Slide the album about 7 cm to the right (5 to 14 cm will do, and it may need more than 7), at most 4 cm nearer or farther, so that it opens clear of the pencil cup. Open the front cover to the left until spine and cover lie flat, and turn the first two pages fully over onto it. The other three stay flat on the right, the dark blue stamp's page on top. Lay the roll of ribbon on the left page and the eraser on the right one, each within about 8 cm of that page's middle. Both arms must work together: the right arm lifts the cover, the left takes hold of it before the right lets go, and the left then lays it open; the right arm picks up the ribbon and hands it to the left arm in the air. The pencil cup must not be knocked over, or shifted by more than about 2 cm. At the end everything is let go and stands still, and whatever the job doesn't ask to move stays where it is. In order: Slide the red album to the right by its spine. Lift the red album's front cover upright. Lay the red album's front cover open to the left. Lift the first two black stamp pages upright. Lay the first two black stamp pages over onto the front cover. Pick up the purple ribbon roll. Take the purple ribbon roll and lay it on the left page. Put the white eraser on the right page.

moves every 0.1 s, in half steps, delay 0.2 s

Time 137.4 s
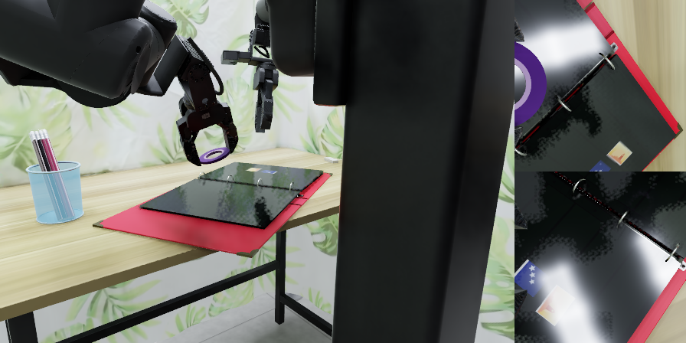C515 R506540504496596471477528593051e575438525 L478548453508581559591469530070e461496337

R554510534514498482500 L512522483490508518490
R557510539514496482500 L508524482489506520490
R557510546514496482500 L510526482489506520490
R536508526508498488500 L510518489493506510490
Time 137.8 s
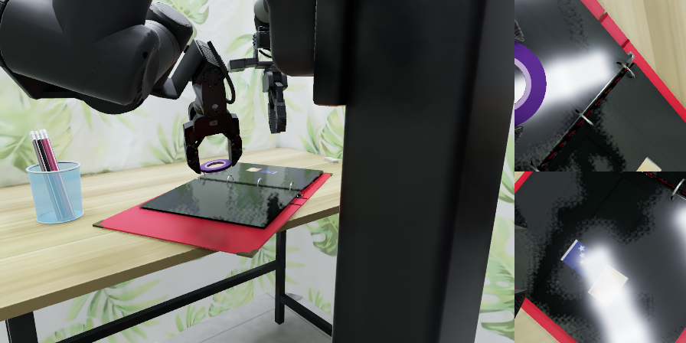C515 R518542512510598482479520596051e574437525 L479553449498585552595485527070e463498340

R533508527507496490500e494476500 L509518492496504507490
R548510541510494489500e498472499 L501524492495502509490
R559508553513494487500 L506528487493504508490
R538506531509496492500 L502520492496504507490
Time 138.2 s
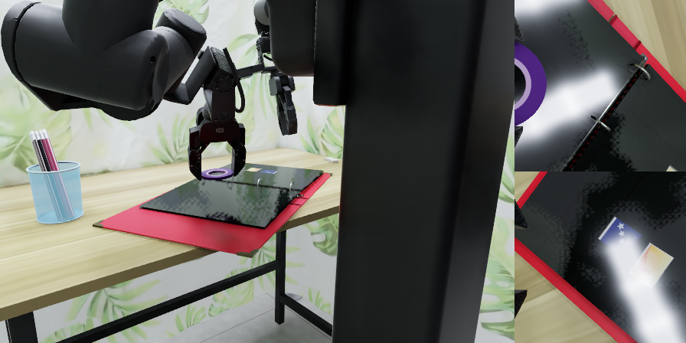C515 R527544519519598489478515596051e573435525 L480557447492587548597495525070e465500341

R539506529507496492500 L503520497
R548508541509494490500e504482499 L503526499
R558512548510494489500e507480498 L501532496
R537506535506494494500 L501522496
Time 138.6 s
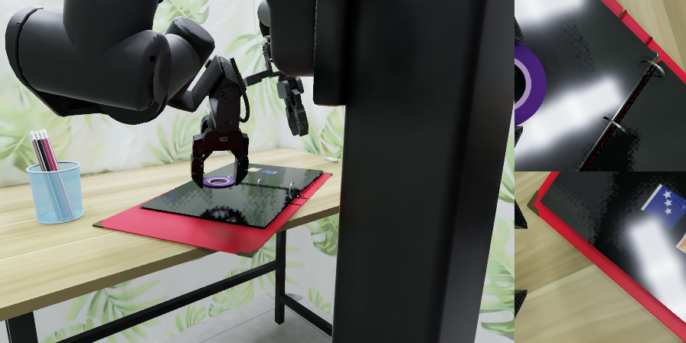C515 R535546527526597497476510597051e574433524 L480561446489588546597500524070e465500342

R536506533504494493500 L499514496
R545508542506492494500 L498510499
R556512549509492492500 L499512497
R538508531506494496500 L501510498
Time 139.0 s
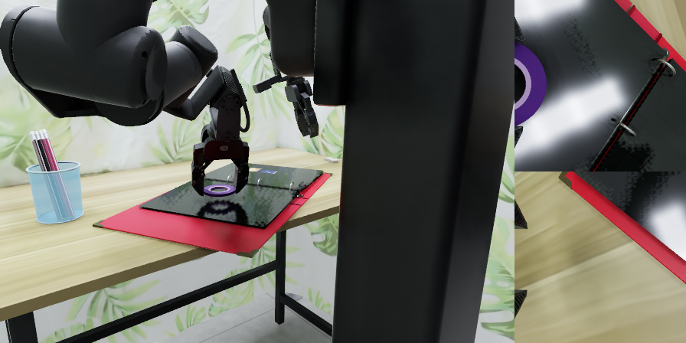C515 R544548535531595503471506596051e575430524 L480565446489588546597500524070e464500341

R536508531504494495525 L501506498
R543508541506492494525
R556510549508492494519
R538506533506496496507
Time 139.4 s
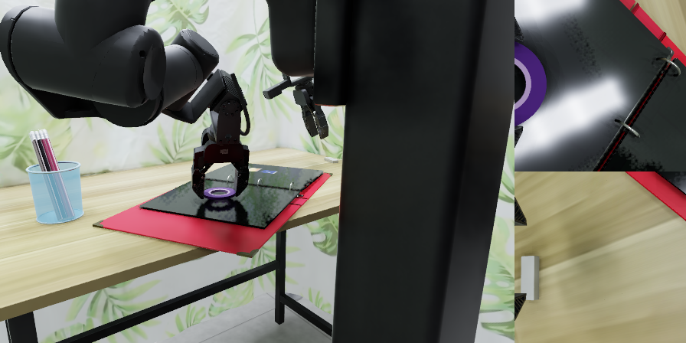C515 R552550544534593510466503594062e578429524 L480567445489588546597500524070e463499341

R519502512 L498500499499500502517
L498500499499500502517
L500500500500500500514
L500500500500500500506
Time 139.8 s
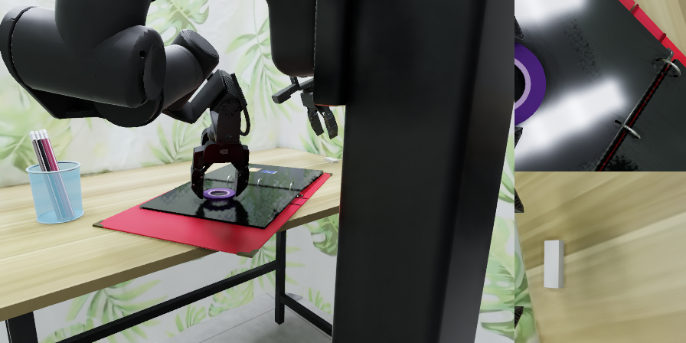C515 R559551549536592514464501593075e580428523 L480567445489588546597500524076e463499341

hold
hold
hold
hold
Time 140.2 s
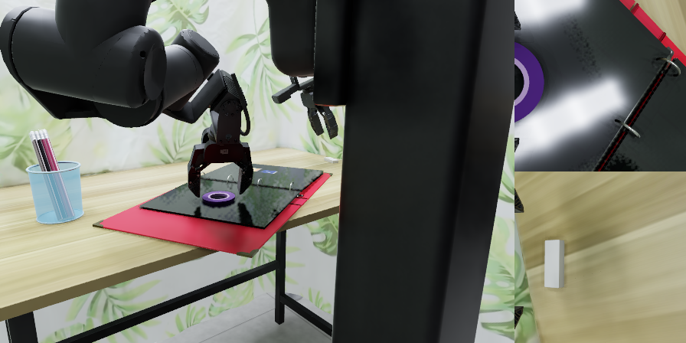C515 R559551549537592514464501593075e580428523 L480567445489588546597500523086e464500342

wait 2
L500480500
L500458500
L501444503
L499446502
L499458502
L499466502
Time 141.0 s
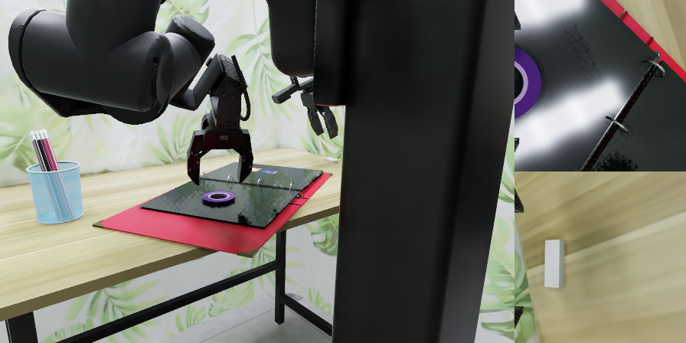C515 R559551549537592514464501593075e580428523 L480559445489588546597501523086e466501342

L500472500
L499476502e485502508
L499480502e476500509
L499484502
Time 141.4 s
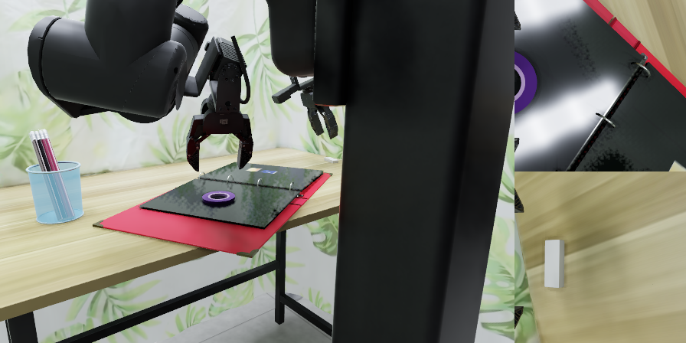C515 R559551549537592514464501593075e580428523 L480552445489588546597500524086e468502344

L502486501
L502486501
L499486502e479500508
L499486502e472498508
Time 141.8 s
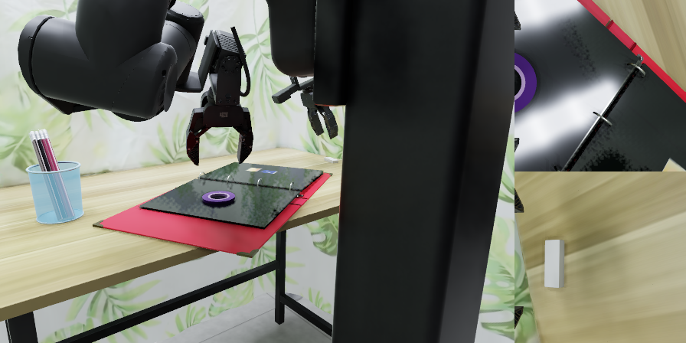C515 R559551549537592514464501593075e580428523 L480549445489588546597500523086e466502345

L499490502
L501494503
hold
hold
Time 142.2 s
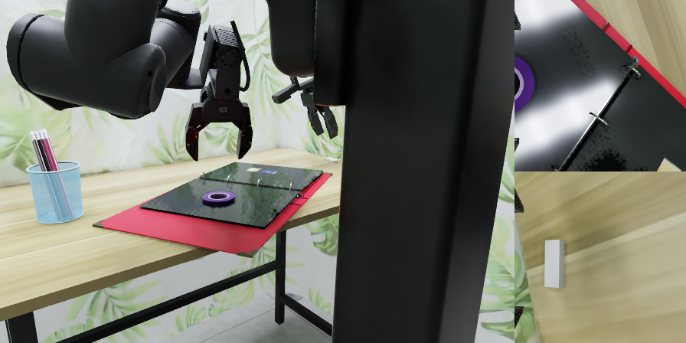C515 R559551549537592514464501593075e580429523 L480547445488588546597500524086e463502346

hold
R511526504
R525552508
R534564505
R533558502
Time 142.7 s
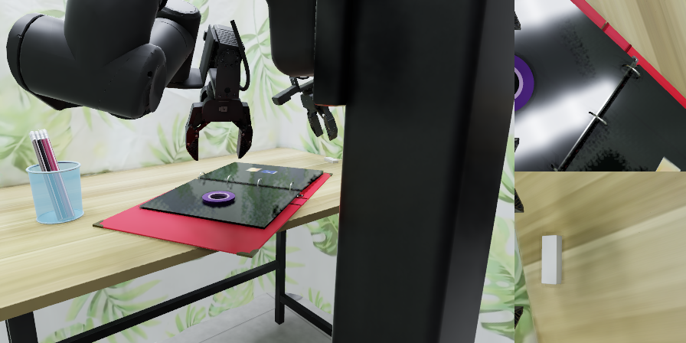C515 R559554551536592514463500593075e580430524 L480547445489588546597500524086e462502346

R523540499
R517534499500502500500
R510532501e506528500
R509530499
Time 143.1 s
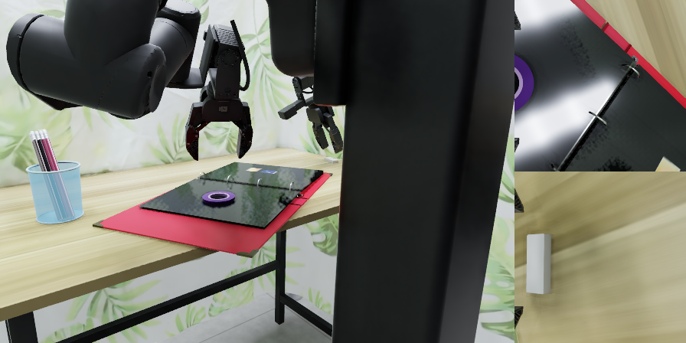C515 R564563551536592514463500593075e580436524 L480547445489588546597500524086e462502346

R508518494
R503514497
R500514500
R501516498
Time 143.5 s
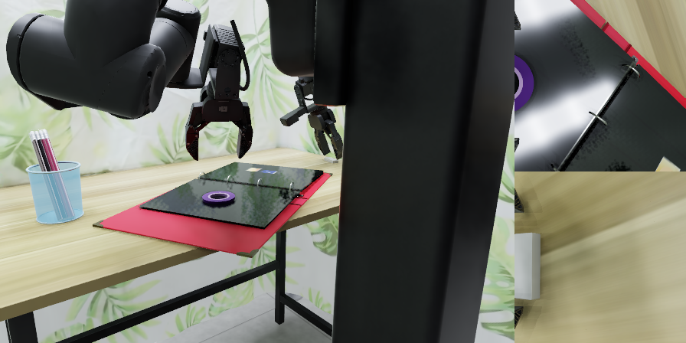C515 R565568552536592514464500593075e580440524 L480547445489588546597500523086e462502346

R501514498
R499514497
R499506496500502500487
R497500495500502500487
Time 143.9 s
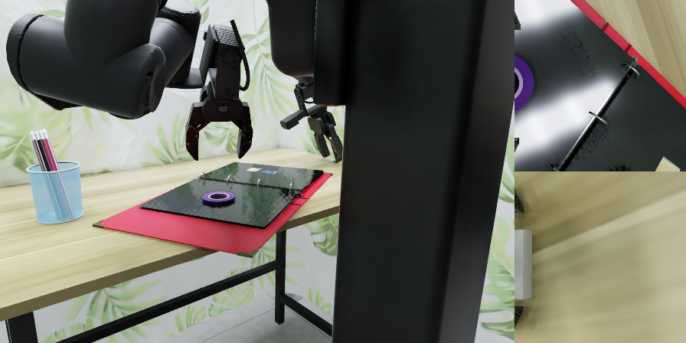C515 R565570552536592514464500593075e580441524 L480547445489588546597500523086e462502346

R497496497500500500480
R498496493498500499486
R500498494498500499483
R502500494498500499489
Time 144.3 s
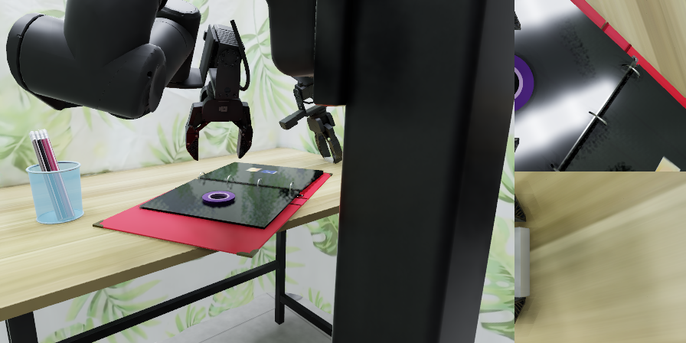C515 R564570552536592514465499594059e579442524 L480547445489588546597500523086e462502346

R502502492498500499492
R502502494500500500492
R502502494500500500492
R502502494
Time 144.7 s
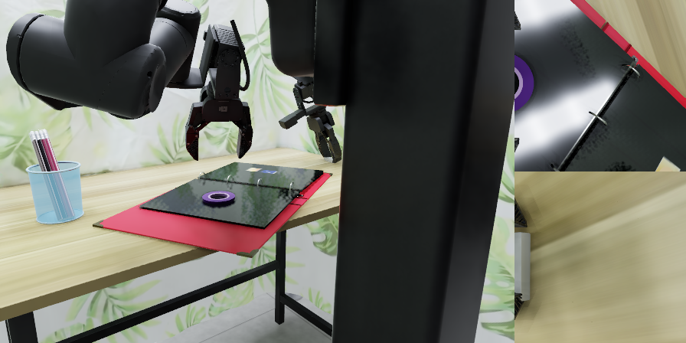C515 R564570552536592514465500593053e579441524 L480547445489588546597500523086e462502346

R502502494
R502502494
R501502496
R503502497
hold
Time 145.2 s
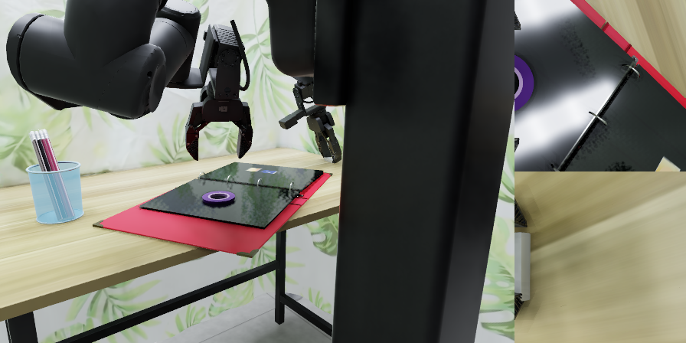C515 R564570552536592515464499593053e579442524 L480547445489588546597500524086e462502346

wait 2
R484472499
R466444502
R446434506503502503490
R439438493506506506490
R440456472506510508490
R441470460507510511490
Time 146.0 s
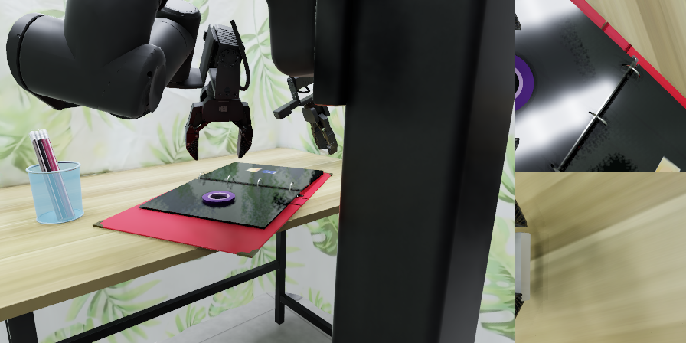C515 R560562550537592512467501594053e578437524 L480547445489588546597500524086e462502346

R448480454505512510490
R451486449503510511490
R451486451501506515490
R455486445501506515490
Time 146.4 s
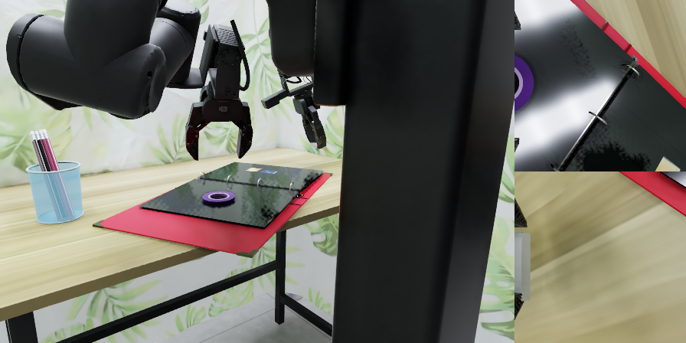C515 R549556539532594512476496597053e578439524 L480547445489588546597500523086e462502346

R471490472503504509490
R472494470502502507490e487492502
R468492456501504509490e482486503
R457490452503504511490
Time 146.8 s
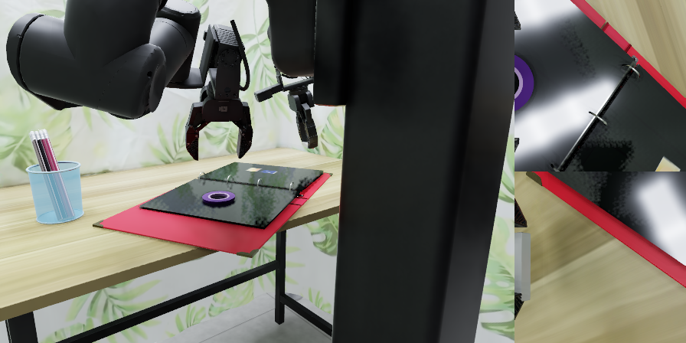C515 R542554529525596511480494598053e579442524 L480547445489588546597500523086e462502346

R472492476502502507490
R472498470501502503490
R464498455504504501490
R457500444504504501490e444494503
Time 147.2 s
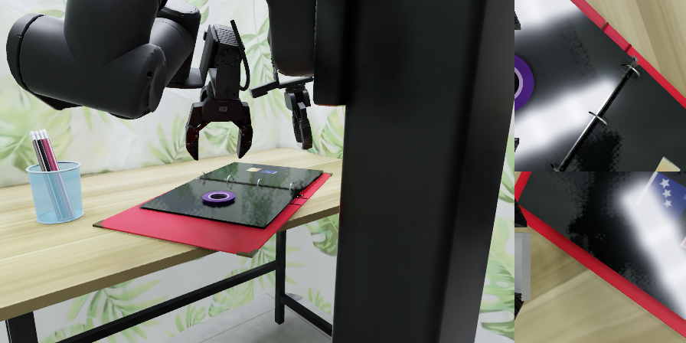C515 R536553520520597510484493598053e576441524 L480547445489588546597500523086e462502346

R476502471e462488500
R476502476503502497490
R467504460502506492490
R456506448503506490490
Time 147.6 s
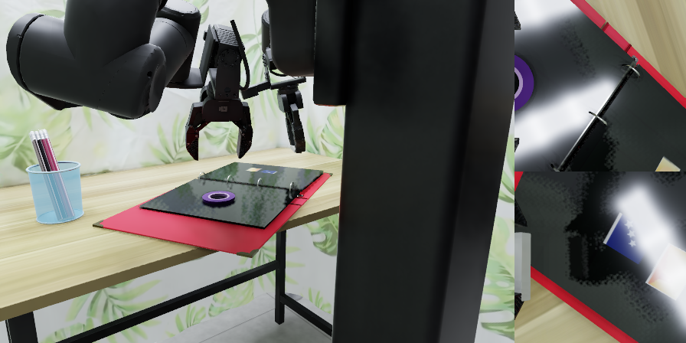C515 R531553509521597510487493599053e567441524 L480547445489588546597500523086e462502346

R473506474502502494490
R473508474501502492490
R464510461498508487490
R453512449496506486490
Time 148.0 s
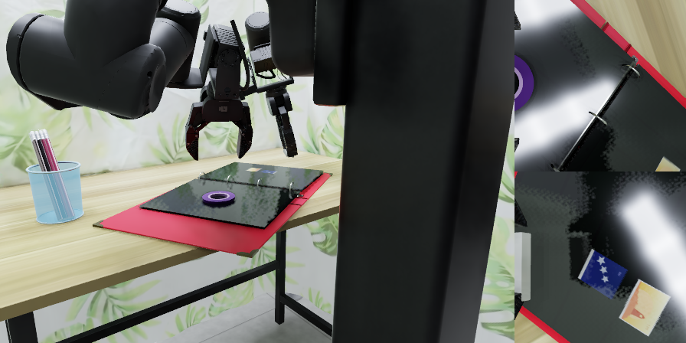C515 R525554500527596508491494599053e555442523 L480547445489588546597500523086e462502346

R469508478500502494490
R471518480500502494490
R467528471495506488490
R476540477496502492490e460548474
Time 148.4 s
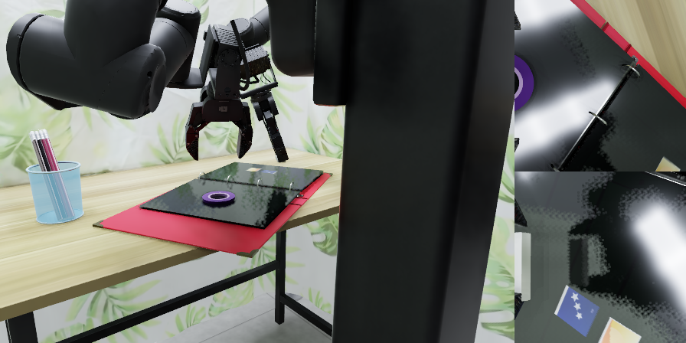C515 R518556491535594503495498600053e542445519 L480547445489588546597500523086e462502346

R488546498e490552484
R497536501
R497524503
R494510504
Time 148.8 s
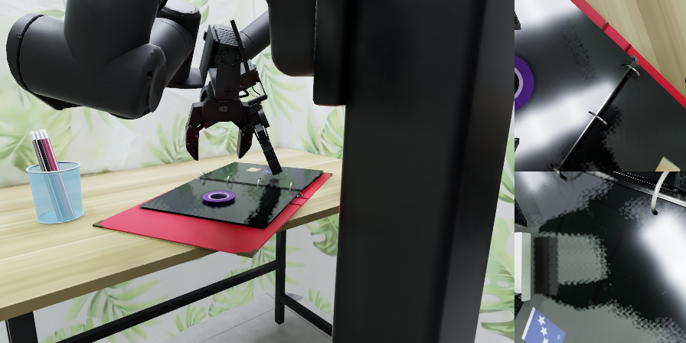C515 R515564487539592501497501600053e535452515 L480547445489588546597500523086e462502346

R494502506
R494500504502498501520
R494500504502498501520
R496500507502498501516
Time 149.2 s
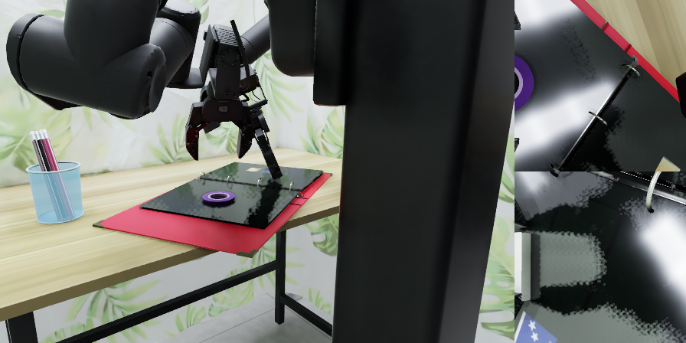C515 R515566487539592500497501600054e535454514 L480547445489588546597500523086e462502346

R496500507502500501506
R496500505
R497500503
hold
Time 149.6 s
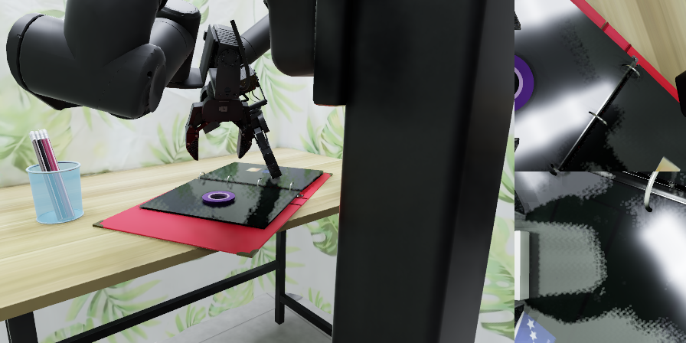C515 R515566487539592501497501600071e535454514 L480547445489588546597500523086e462502346

hold
R499478502
R499458502
R499442504e518470516
R501436504e520468517
R500428500
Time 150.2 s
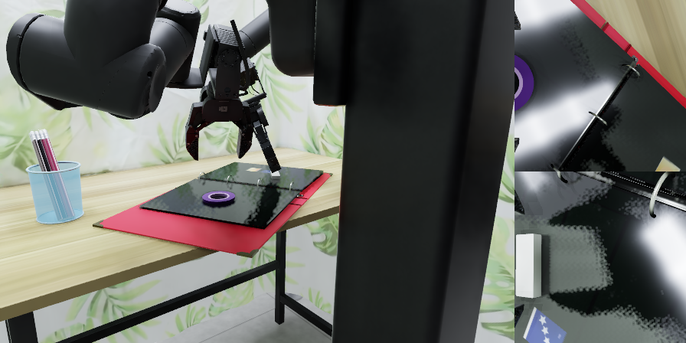C515 R515560487539592501497500600071e535451515 L480547445489588546597500523086e462502346

R499422502
R498452506
R500484506
R504498501
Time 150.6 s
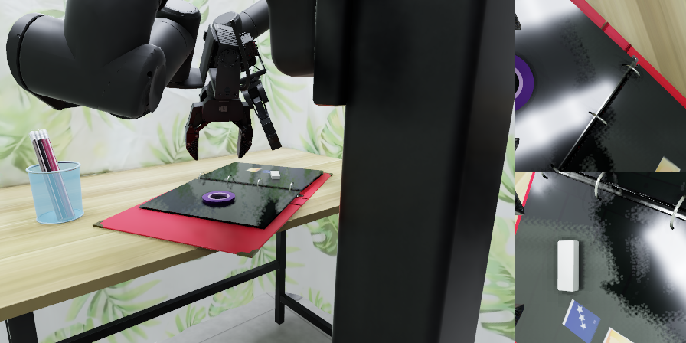C515 R514547487539592501497500600071e538443517 L480547445489588546597500523086e462502346

R504500499
R504500499
R504500499
hold
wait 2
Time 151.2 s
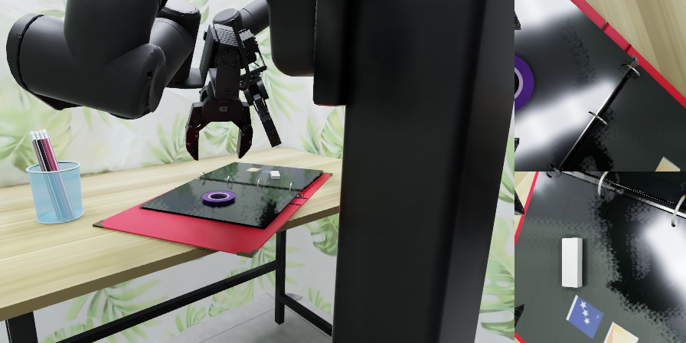C515 R515546487539592501497500600071e538441518 L480547445489588546597500523086e462502346

hold
hold
hold
hold
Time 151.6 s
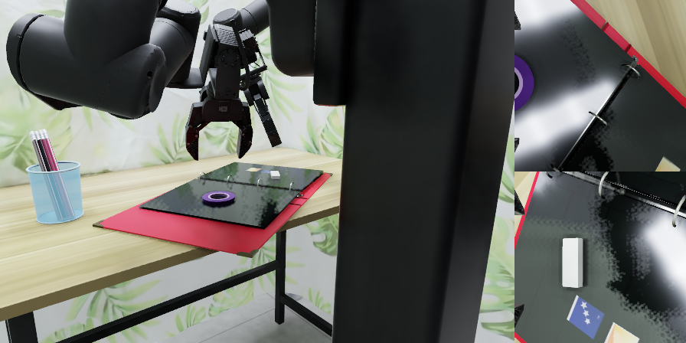C515 R515546487539592501497500600071e538441518 L480547445489588546597500523086e462502346

hold
hold
hold
hold
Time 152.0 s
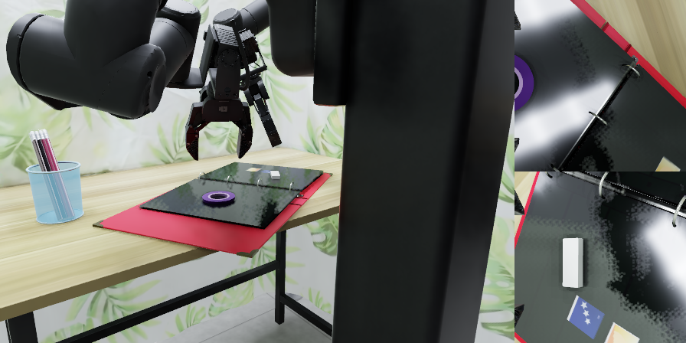C515 R515546487539592501497500600071e538441518 L480547445489588546597500523086e462502346

hold
hold
hold
hold
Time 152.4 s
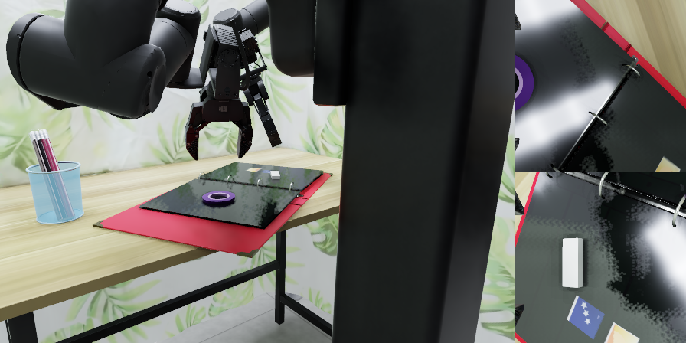C515 R515546487539592501497500600071e538441518 L480547445489588546597500523086e462502346

done
